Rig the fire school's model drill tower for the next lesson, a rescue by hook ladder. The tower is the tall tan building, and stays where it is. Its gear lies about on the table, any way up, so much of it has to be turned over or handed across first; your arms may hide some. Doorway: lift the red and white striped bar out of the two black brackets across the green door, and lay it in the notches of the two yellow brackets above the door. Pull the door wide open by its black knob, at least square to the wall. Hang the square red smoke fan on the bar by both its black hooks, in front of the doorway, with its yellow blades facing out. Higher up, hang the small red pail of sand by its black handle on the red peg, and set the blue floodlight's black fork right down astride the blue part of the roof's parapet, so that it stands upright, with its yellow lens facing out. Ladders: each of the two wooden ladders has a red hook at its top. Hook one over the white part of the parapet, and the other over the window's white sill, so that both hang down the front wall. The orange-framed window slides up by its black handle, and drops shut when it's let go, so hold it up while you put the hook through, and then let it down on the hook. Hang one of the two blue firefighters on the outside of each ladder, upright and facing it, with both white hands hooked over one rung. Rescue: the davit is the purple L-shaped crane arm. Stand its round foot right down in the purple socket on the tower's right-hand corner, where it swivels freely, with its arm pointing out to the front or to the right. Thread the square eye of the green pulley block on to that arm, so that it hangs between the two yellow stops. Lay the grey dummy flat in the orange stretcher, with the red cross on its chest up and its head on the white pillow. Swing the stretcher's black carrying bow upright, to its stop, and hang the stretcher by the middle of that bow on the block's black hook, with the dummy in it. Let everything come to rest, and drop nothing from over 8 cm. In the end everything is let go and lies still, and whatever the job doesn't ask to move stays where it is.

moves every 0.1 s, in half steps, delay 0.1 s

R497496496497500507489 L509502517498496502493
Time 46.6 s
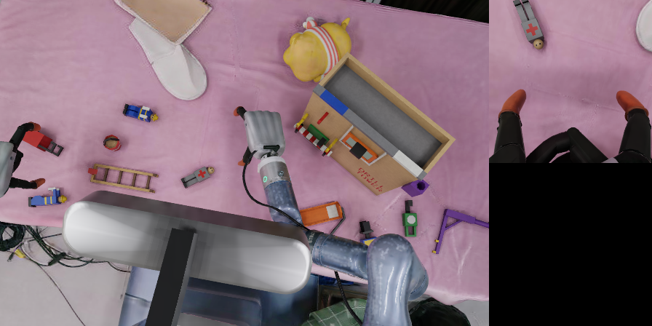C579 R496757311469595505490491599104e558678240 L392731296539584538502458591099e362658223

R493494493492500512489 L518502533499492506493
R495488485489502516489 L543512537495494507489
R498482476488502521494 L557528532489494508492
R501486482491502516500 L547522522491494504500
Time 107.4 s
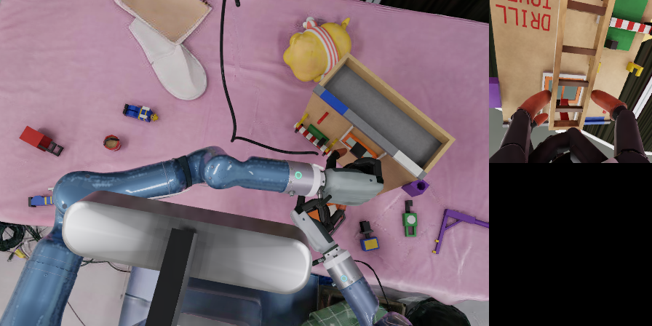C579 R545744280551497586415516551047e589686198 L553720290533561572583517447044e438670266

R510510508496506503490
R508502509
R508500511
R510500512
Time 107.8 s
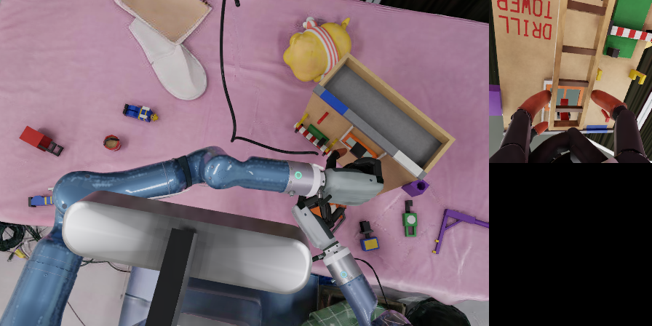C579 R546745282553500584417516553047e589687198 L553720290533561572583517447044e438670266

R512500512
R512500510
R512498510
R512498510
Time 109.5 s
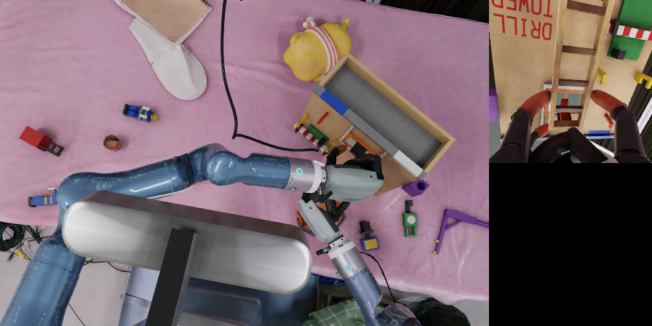C579 R549745285554500584417516553047e589686200 L553721292532561572583518448044e440670266

L505508505
L505506505
L507506507
L507508505
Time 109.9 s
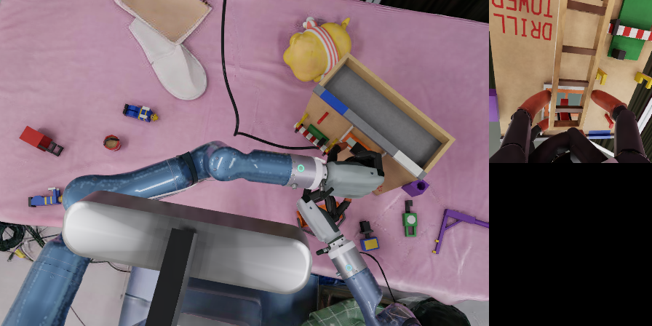C579 R549745285554500584417516553047e589686200 L554723294532561573583518448044e442672265

L507508503
L507508505
L505504503
L502502498500500500460
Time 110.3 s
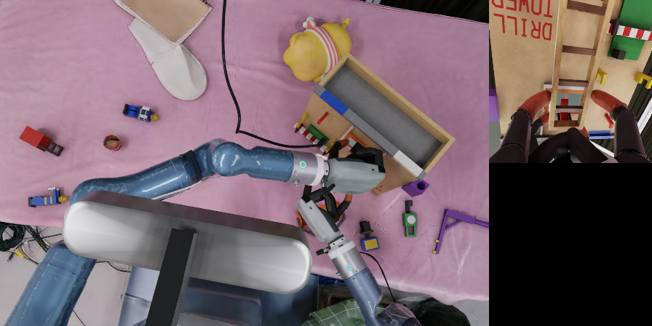C579 R549745285554500584417516553047e589686200 L555724295532561573583518448044e444674264

L502500498500500500460
L500502498500500500477
L500502498500500500477
L500502500500500500477
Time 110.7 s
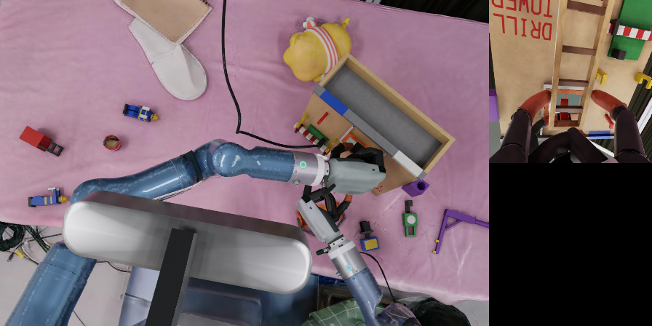C579 R549745285554500584417516553047e589686200 L555724295532561573584518448027e444674264

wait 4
L500494500
L502484500
L500476500
L500472500
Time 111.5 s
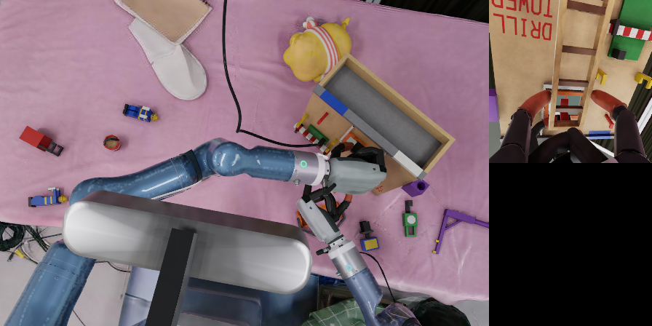C579 R549745285554500584417516553047e589686200 L555722295532561572584518448027e443673264

L500470498
L500472500
L500478500
L500484500
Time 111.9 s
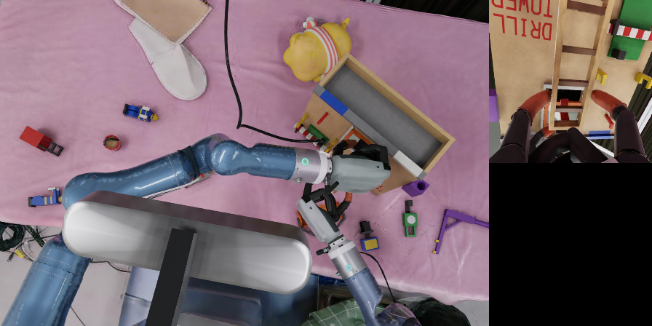C579 R549745285554500584417516553047e589686200 L555717295532561573584517448027e442669265

L500490500
L502496500
hold
hold
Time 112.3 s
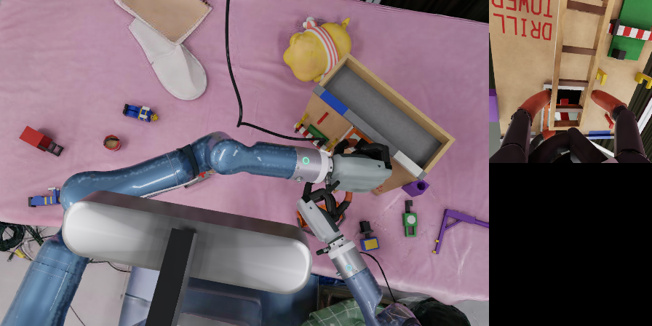C579 R549745285554500584417516553047e589686200 L555716295532561572584517448027e442667266

R502500502504498499490
R502500502506498499490
R500502500508498499490
R498500500508496499490
R500502500508498499490
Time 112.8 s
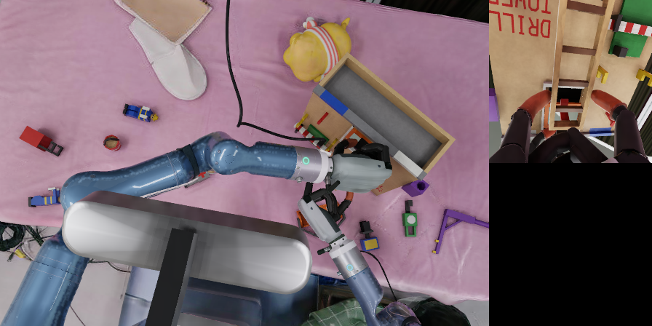C579 R549745286553496585416514553047e588688200 L555716295532561572584518448027e442667266

R500500500508498499490
R500502500506498499490
R502502500506498499490
hold
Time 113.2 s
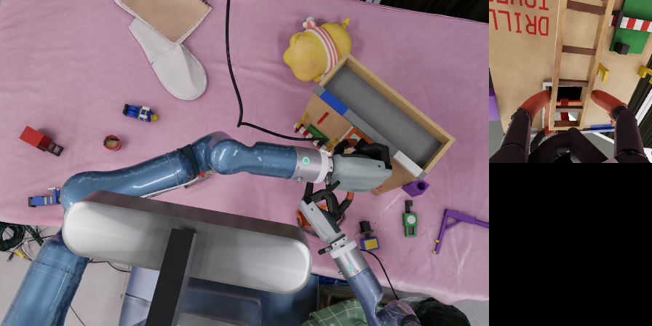C579 R550745286552491585416513553047e587690200 L555716295532561572584518448027e442667266

hold
R500502502
R505502505
R505500507
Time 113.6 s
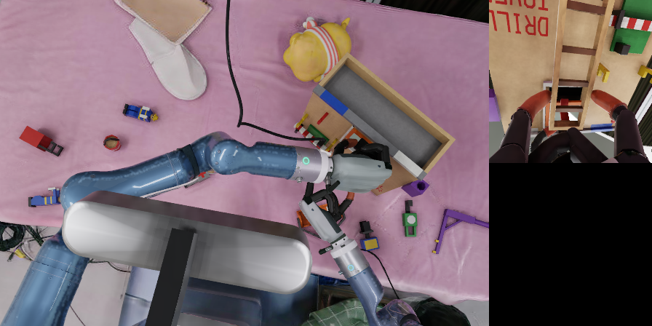C579 R550745286552491585416512552047e586691200 L555716295532561572584518448027e442667266

R505498505
R505498507
R508498509
R508498511
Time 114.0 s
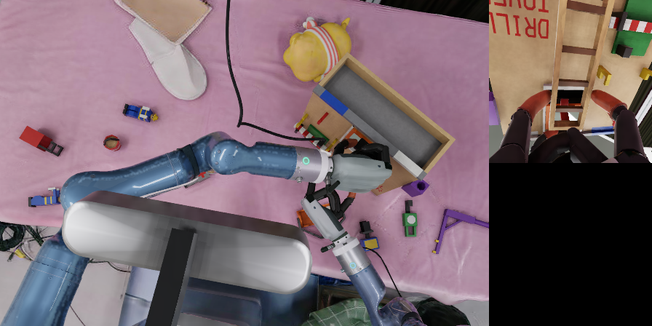C579 R551745287552491585416512552047e586691201 L555716295532561572584518448027e442667266

R508498511
R506496509
R506496509
R508498509
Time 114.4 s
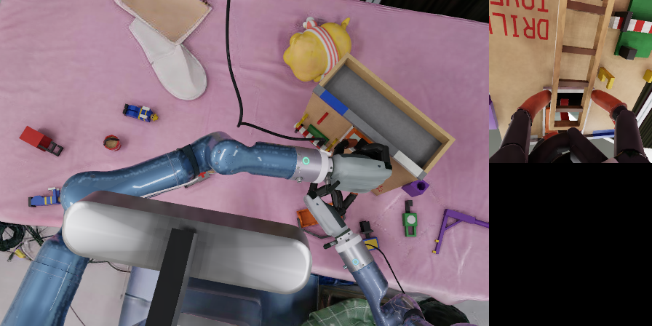C579 R553745289551491585416512552047e586691202 L555716295532561573583518448027e442667266

R510498510
R508498509
R506496509
R506498509
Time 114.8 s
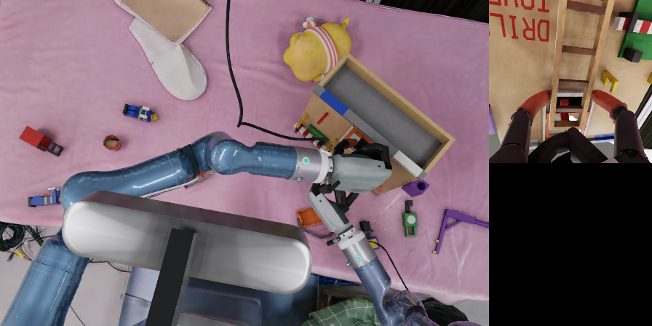C579 R554745291552491585416513552047e586690203 L555716295532561573583518448027e442667266

R506498509
R506498509
R506498509
R503498508
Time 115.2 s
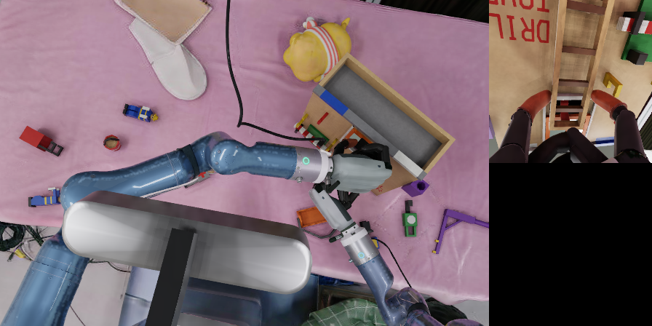C579 R556745292552491585416513552047e586690203 L555716295532561573583518448027e442667266

R503498508
R504498509
R506498509
R503498506
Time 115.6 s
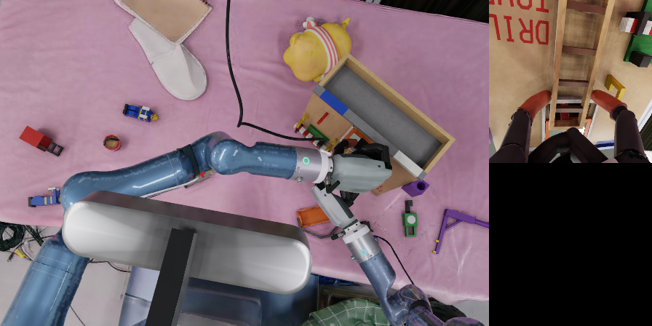C579 R557745294551491585416513552047e585690204 L555716295532561573583518448027e442667266

hold
R500502502
R500506502
R500508502
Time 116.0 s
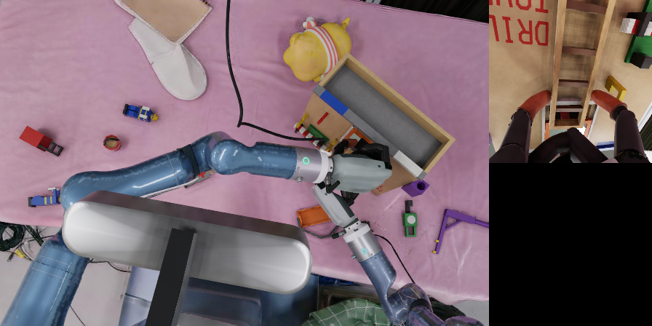C579 R557746294551491585416513552047e585691204 L555716295532561573583518448027e442667266

R500510500
R498510500
R498512500
R498510498
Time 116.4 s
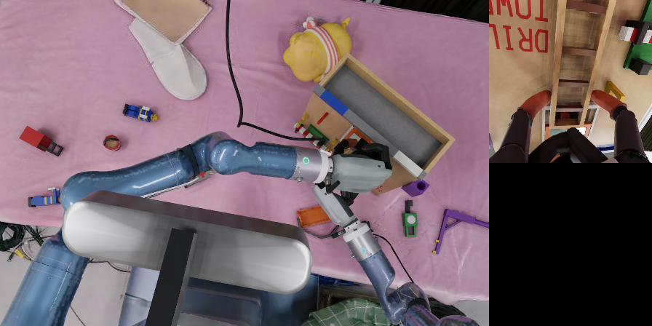C579 R557747294552490585416512552047e584692204 L555716295532561573583518448027e442667266

R498510498
R498512498
R500510498
R498504498
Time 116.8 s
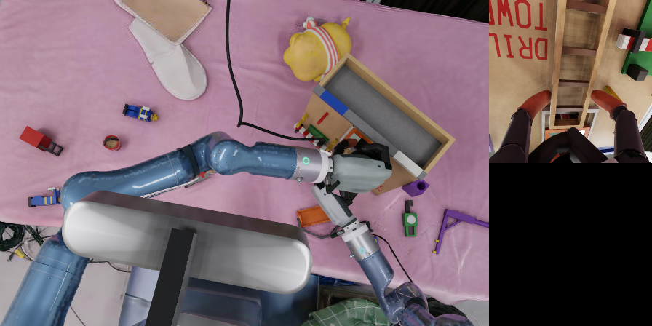C579 R557749294552490585416512552047e582694204 L555716295532561573583518448027e442667266

hold
hold
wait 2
R500502498500500500520 L500504500
R500502500500500500520 L500510500
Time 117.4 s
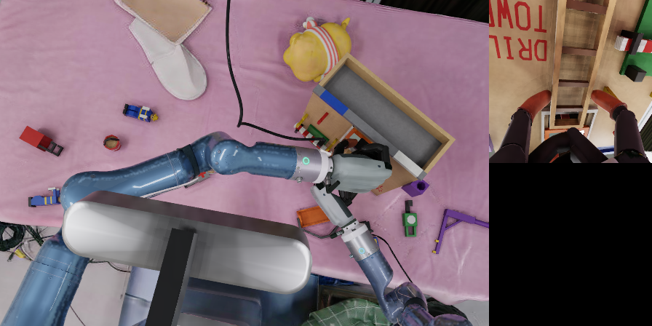C579 R557750294551490585416512552047e582695204 L555716295532561573583518448027e443668266

R500500500500500500516 L500518500
R500500500500500500506 L502520500
L502514500
L500510500
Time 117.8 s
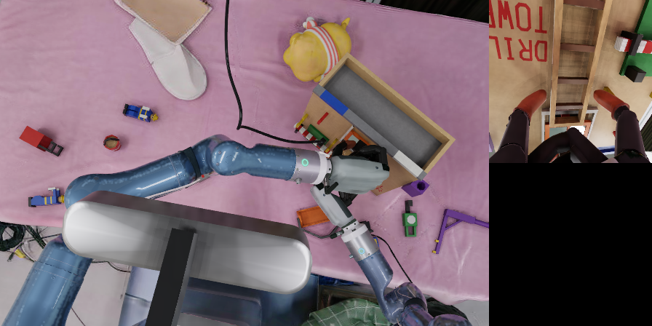C579 R557750294551490585416512552056e582695204 L555719295532561573583518448027e443670265

L500508500
L502510500
L502508500
L500506500
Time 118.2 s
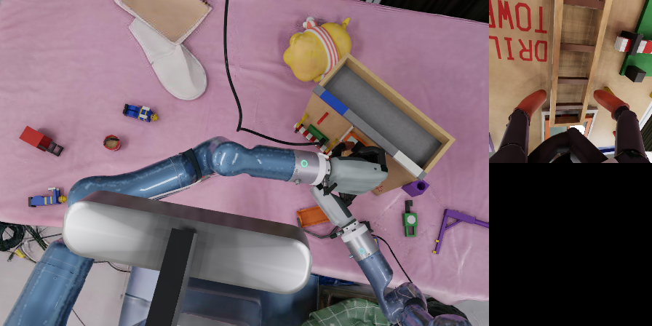C579 R557750294551490585416512552056e582695204 L555722295532561573583518448027e443672264

L500508500
L502506500
hold
hold
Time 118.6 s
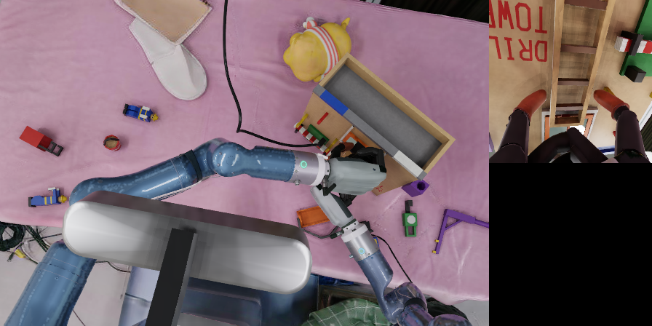C579 R557750294551490585416512552056e582695204 L555723295532561573583518448027e444673264

hold
hold
L500498500500500500521
L500498500500500500521
L502498500500500500515
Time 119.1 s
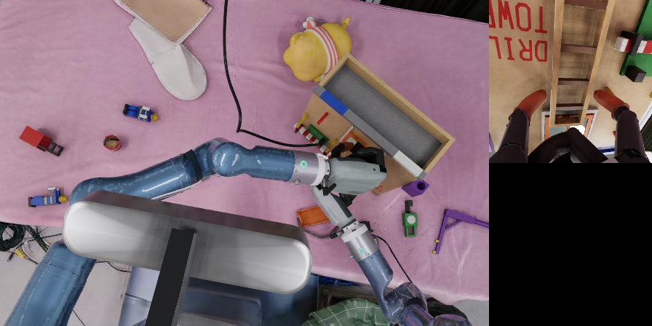C579 R557750294551490585416512552056e582695204 L555723295532561573583518448031e444673264

L500500500500500500506
hold
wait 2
R491502483 L493488485
R480502469 L487476472
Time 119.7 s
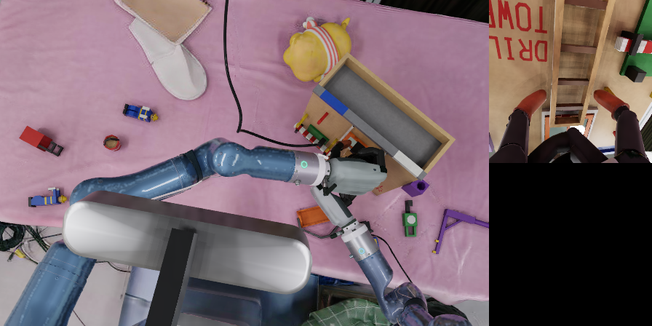C579 R557750294552490585416513552056e582695204 L555722295532561572583518448038e443672264

R469506453500494500500 L482470467498498500500
R463508442500492498500 L476470468496492501500
R460504440498484490500 L468476469490484502507
R459498444500476488500 L463484474484478501507
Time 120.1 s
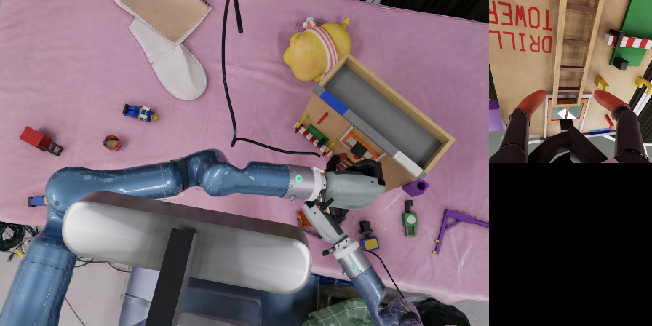C579 R550751284547488587414515548056e584695200 L551717287529565570586515451039e437663268

R465494452501470484505 L455490476482474501508
R463494454503468481505 L449496475480472500507
R466490461505468483505 L445502476478472500509
R467490463505466483500 L443508478475470498507
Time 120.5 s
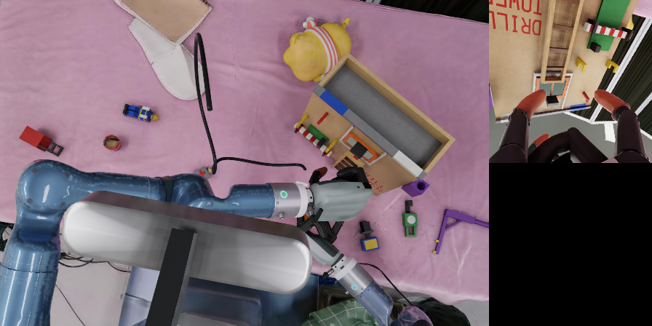C579 R542750274526482595408525530058e587690200 L542716280516576563593509466045e435648268

R469488467507466482505 L445510478475470496508
R470488471507468484505 L443514476475470496507
R471490473510468486505 L443518478477470496509
R473490475510468486500 L443522478475472496508
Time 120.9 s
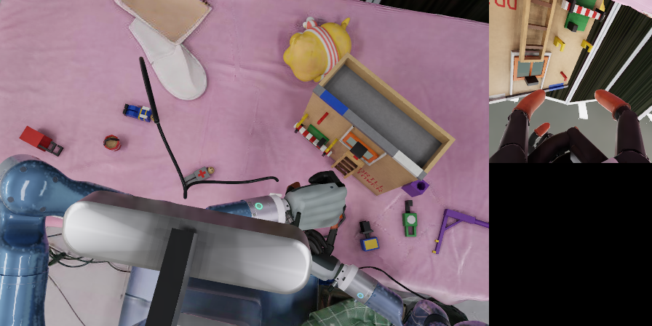C579 R536748267501476597406534509059e588686204 L530718275506586551599502485051e432642268

R475490476510470486505 L443526478475472495509
R476488478510470488505 L441526480476470492507
R476490478510470490500 L443530478474470493505
R478490480510470490500 L445532480474470493500
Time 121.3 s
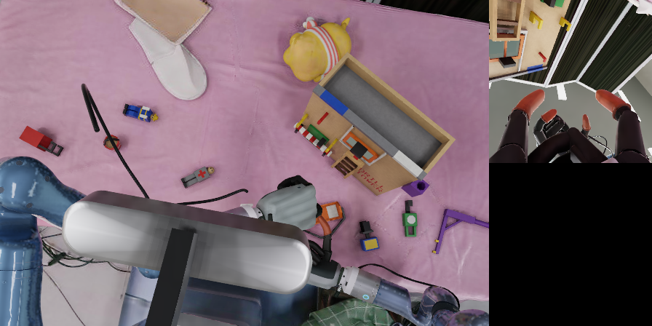C579 R530746262477470593410542492061e587683208 L519723270502594535600496506057e427647269

R478490482510472490500 L446534482476472490500
R481490483511474492500 L448536481476472490500
R481492485509474494500 L448538483476472490500
R481492485509472494500 L450538483476472490500
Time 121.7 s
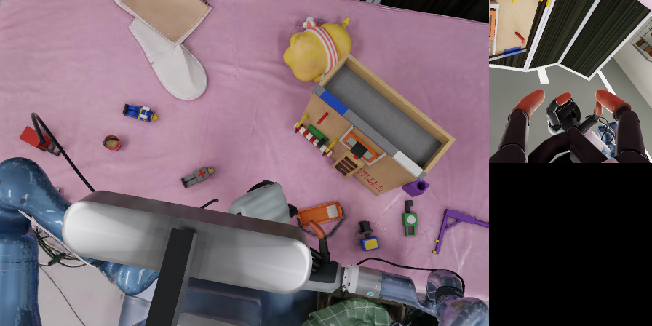C579 R526744259458466584416549478061e586681213 L508730266503598517596492527057e419658269

R481492485511474494500 L449540487475470488500
R481494487511474494500 L451542489477470488500
R486496490509476496500 L451544491477472488500
R489496494508478499500 L453544490477472488500
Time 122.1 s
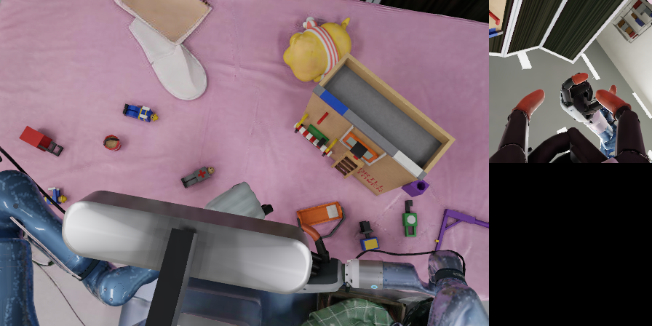C579 R523742256442462572423555467061e583681218 L498738263510599501587491549057e410672266

R493498495504488499500 L455546496479470488500
R495500497 L457548498479470488500
R497500496 L457550500479472488500
L460550501481472487500
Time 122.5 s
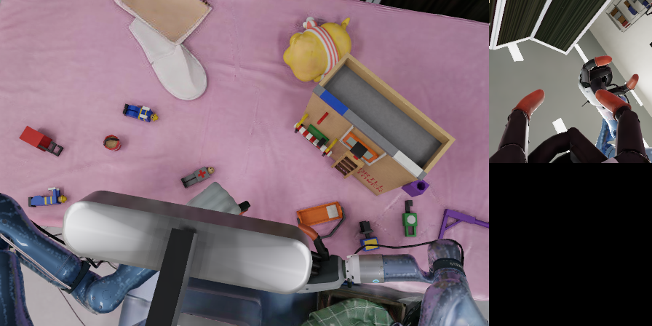C579 R522742256437460567426556463061e581682220 L489747262521597489573492567057e399683258

L462554505481470487500
L466554504481470485500
L471556507483472485500
L477554506486474488500
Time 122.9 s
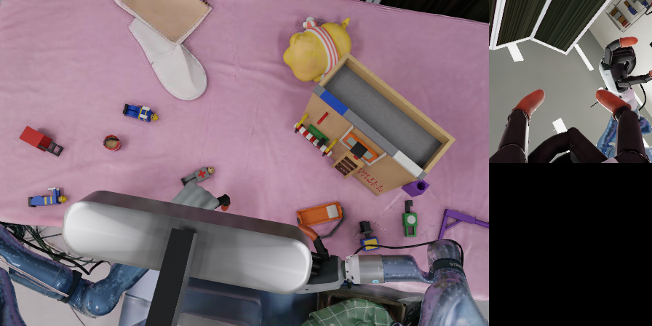C579 R522742255437460567426556463061e581682220 L482758264535592482556495583057e391691248

L487536505491484494500
L496528501493488493500
L502530502493486493500
L502530500493486493500
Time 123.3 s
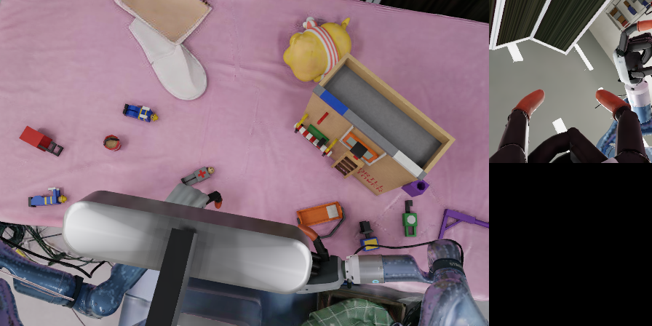C579 R522742255437460567426556463061e581682220 L479765265544588480544498590057e390696242

L506520499497492494500
L506516497
L509514494
L507512495
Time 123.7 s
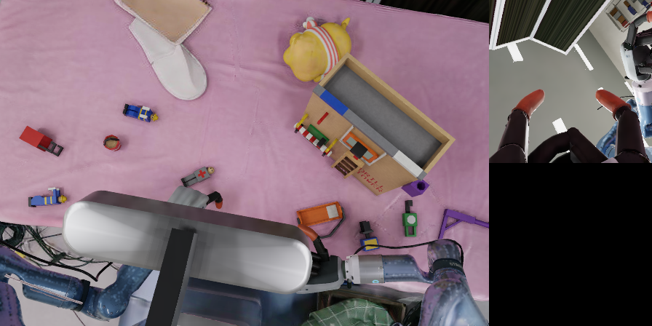C579 R522742255437460567426556463061e581682220 L480770265547586481539499592057e392700239

L507510495
L505512495
L506512497
L506508497
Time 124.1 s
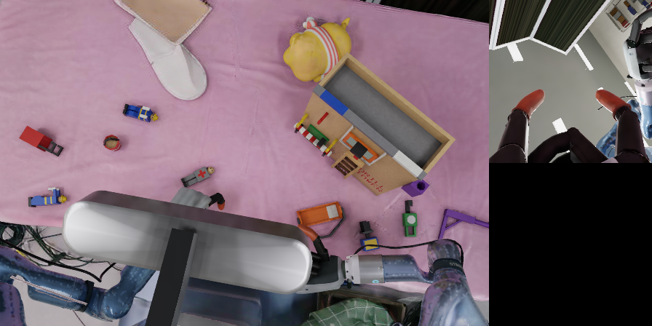C579 R522742255437460567426556463061e581682220 L481772265547586481539499592057e393701239

L504504497
hold
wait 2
L504506497498502502500
L506510497498504500500
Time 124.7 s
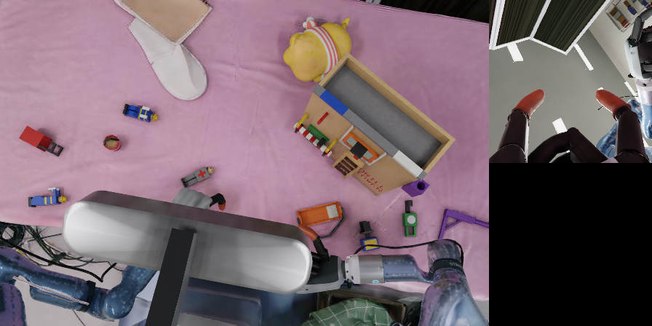C579 R522742255437460567426556463061e581682220 L482773264547586481539499592057e394702238

L508510497
L506510499
L508510497500502500500
L506510497
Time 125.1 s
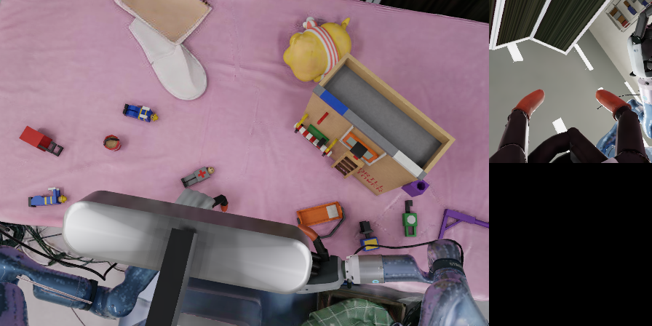C579 R522742255437460567426556463061e581682220 L483775264547586479541500591057e395702238

L506510497
L507510495
L508510497
L506510497
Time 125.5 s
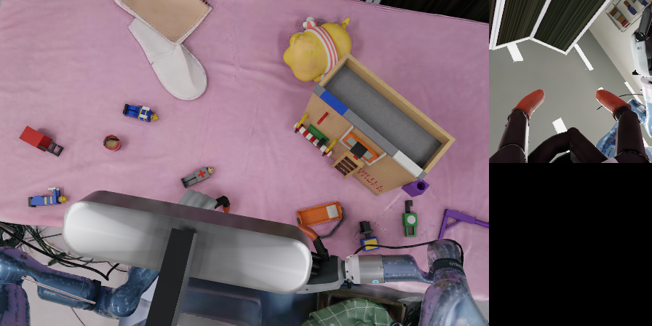C579 R522742255437460567426556463061e581682220 L484777263546586479541500591057e396703238

L506512497
L500500500
L500500500500500500500
hold
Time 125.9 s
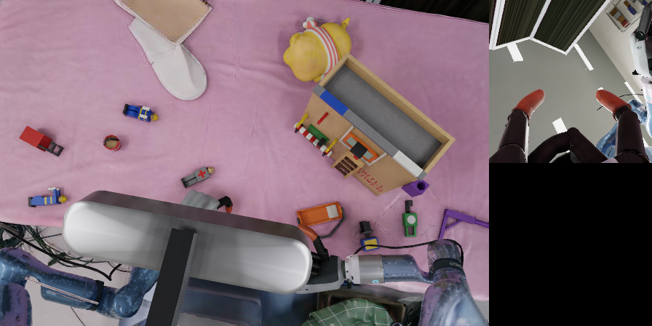C579 R522742255437460567426556463061e581682220 L485777264547586480541499591057e397704238

hold
hold
hold
L496500499495496495509
L491496498490492490509
